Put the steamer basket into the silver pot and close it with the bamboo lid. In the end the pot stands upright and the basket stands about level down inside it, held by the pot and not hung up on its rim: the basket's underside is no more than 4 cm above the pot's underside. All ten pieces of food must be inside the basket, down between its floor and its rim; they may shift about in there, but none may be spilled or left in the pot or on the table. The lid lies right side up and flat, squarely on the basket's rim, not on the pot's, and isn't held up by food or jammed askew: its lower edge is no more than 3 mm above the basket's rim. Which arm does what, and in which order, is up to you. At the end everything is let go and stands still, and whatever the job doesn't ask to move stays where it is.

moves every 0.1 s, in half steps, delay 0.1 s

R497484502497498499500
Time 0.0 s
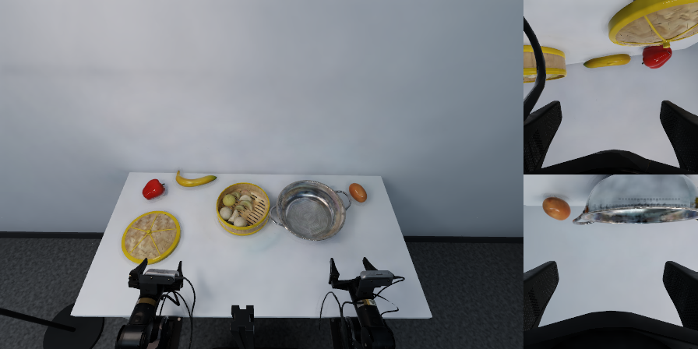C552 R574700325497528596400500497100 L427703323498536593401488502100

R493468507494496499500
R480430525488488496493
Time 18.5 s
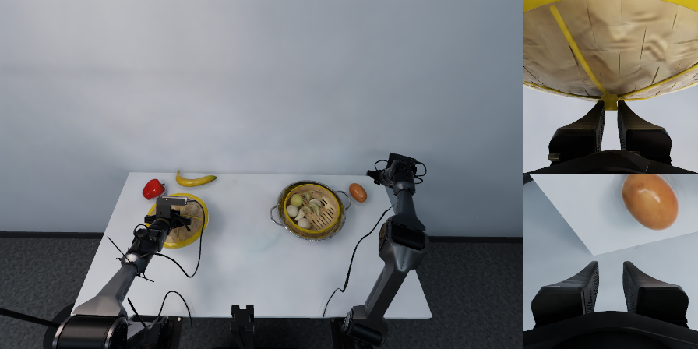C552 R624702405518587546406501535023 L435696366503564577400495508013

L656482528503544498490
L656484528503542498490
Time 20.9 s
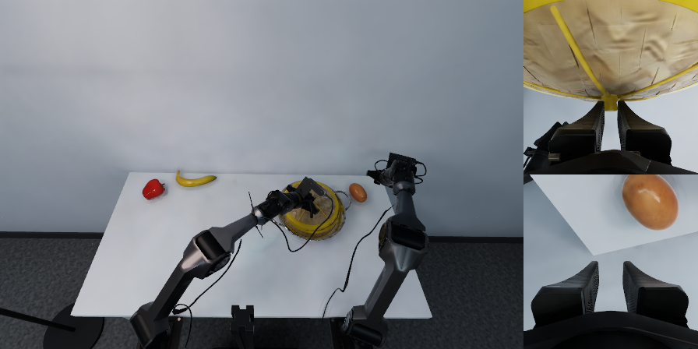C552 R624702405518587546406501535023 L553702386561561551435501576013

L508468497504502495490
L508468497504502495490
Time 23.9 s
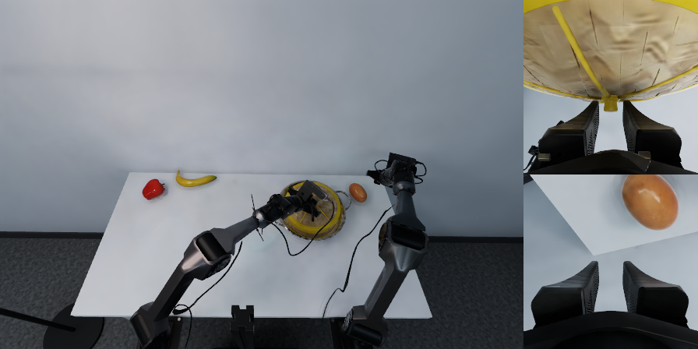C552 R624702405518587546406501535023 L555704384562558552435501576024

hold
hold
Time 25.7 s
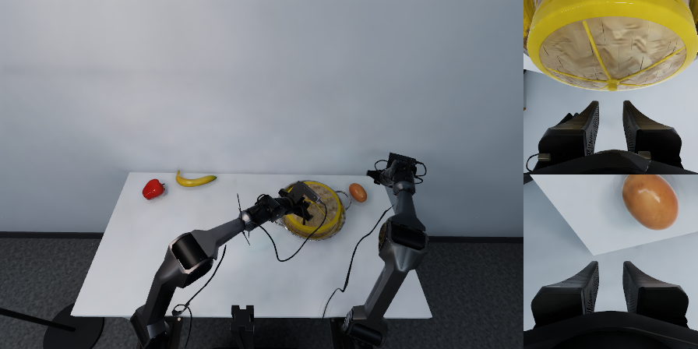C552 R624702405518587546406501535023 L540695372561561550436501577024

L420488435506500494500
L446488456506498494500
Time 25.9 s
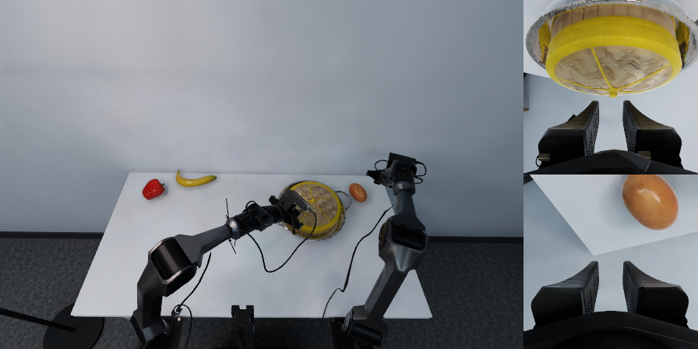C552 R624702405518587546406501535023 L533695365562561550436502577024

L464488473505498497500
L481488489
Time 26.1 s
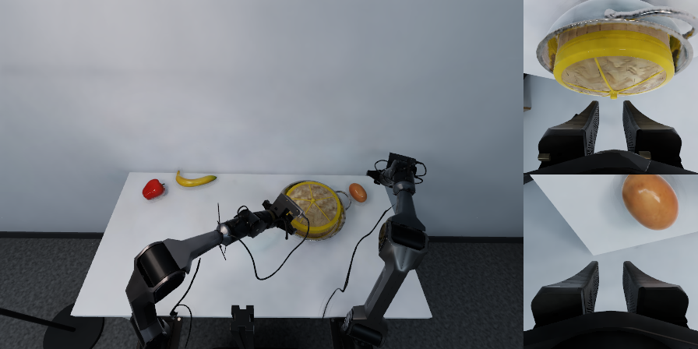C552 R624702405518587546406501535023 L529694362562560551436502577024

L491490497
L496492500
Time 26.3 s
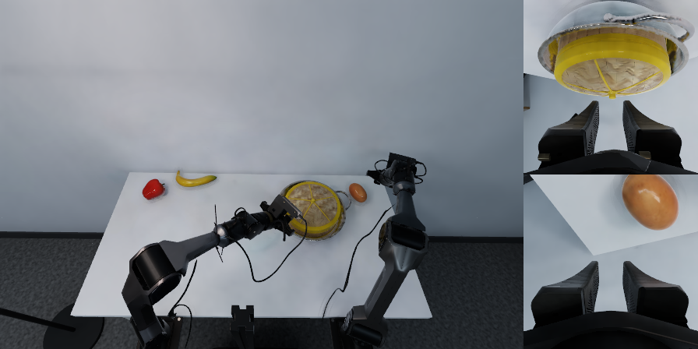C552 R624702405518587546406501535023 L528694362562560551436501577024

L498492501
L498492501
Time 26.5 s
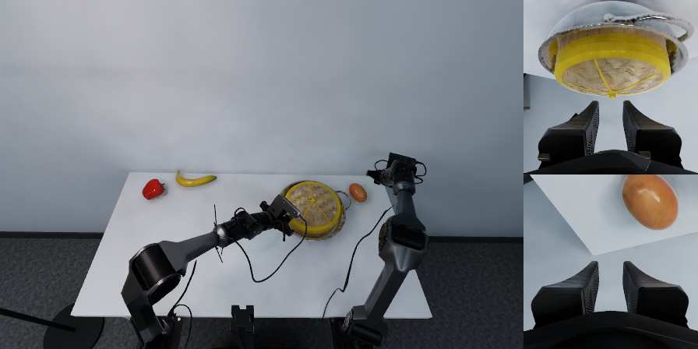C552 R624702405518587546406501535023 L528694362562560551436501577024

L498492501
L498494501
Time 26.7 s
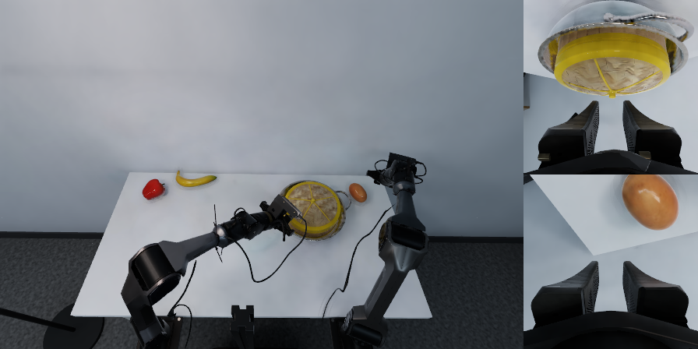C552 R624702405518587546406501535023 L528694362562559551436501576024

hold
hold
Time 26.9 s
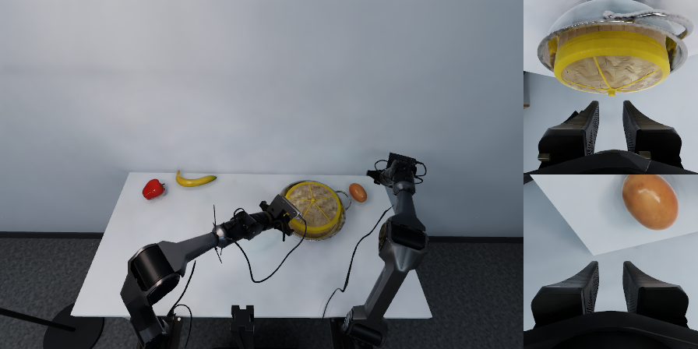C552 R624702405518587546406501535023 L528693362562559552435501576024

hold
hold
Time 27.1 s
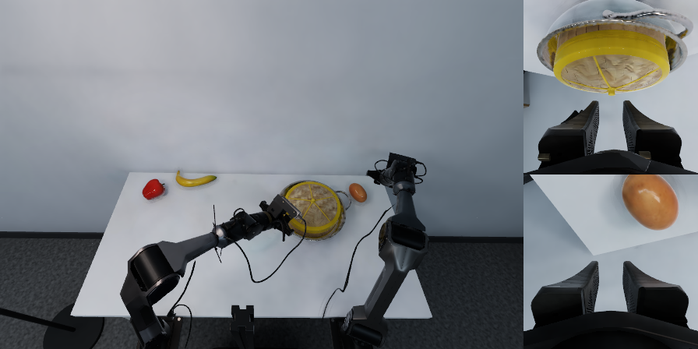C552 R624702405518587546406501535023 L528693362562559552435501576024

hold
hold
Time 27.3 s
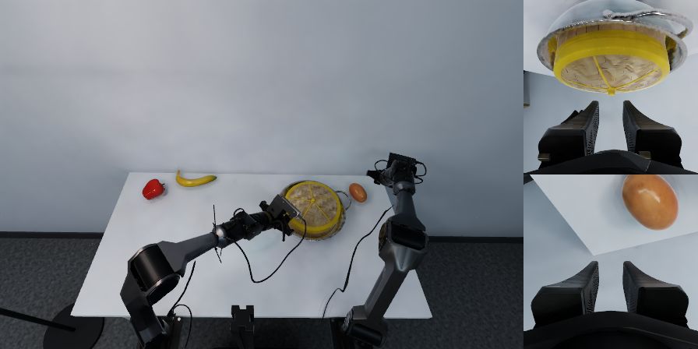C552 R624702405518587546406501535023 L528693362562559552435501576024

hold
hold
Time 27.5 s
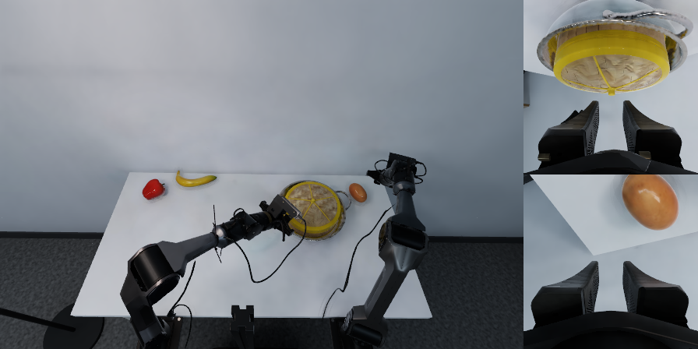C552 R624702405518587546406501535023 L528693362562559552435501576024

hold
hold
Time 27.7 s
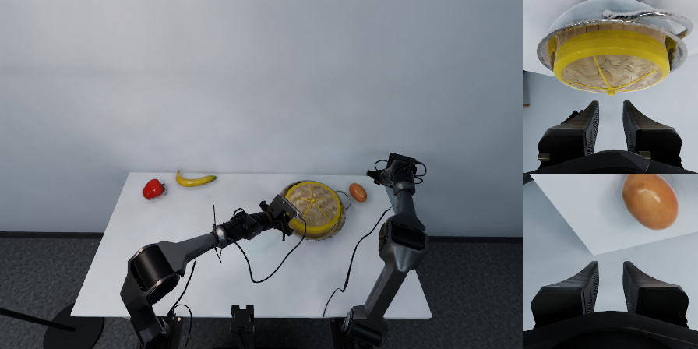C552 R624702405518587546406501535023 L528693362562559552435501576024

hold
hold
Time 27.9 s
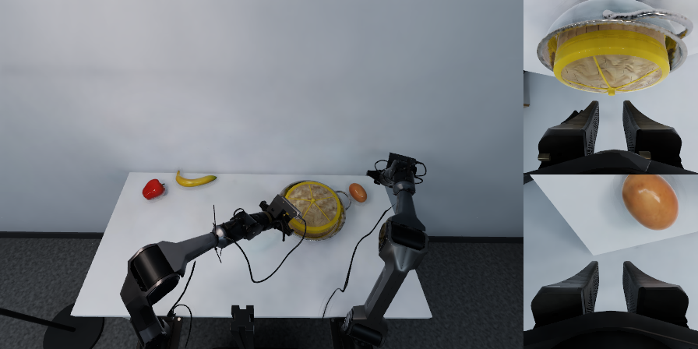C552 R624702405518587546406501535023 L528693362562559552435501576024

hold
hold
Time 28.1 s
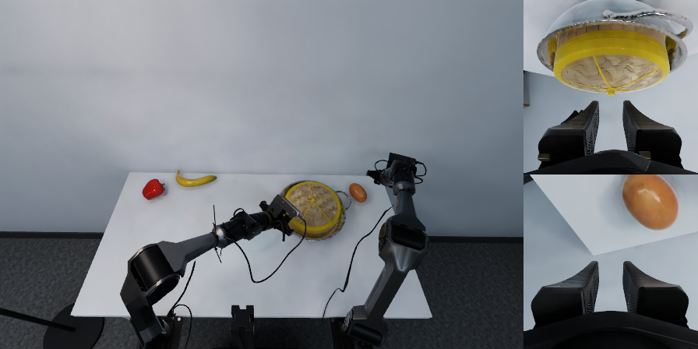C552 R624702405518587546406501535023 L528693362562559552435501576024

done
